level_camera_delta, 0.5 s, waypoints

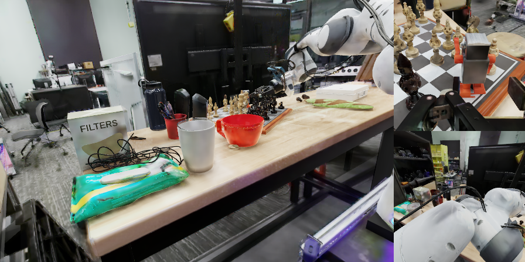R 298 191 1111, -93 35 -8, -9 -2 100, 61. Camera 266, -3 31 95, 100 8 0

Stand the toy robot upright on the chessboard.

R536414475498497498526
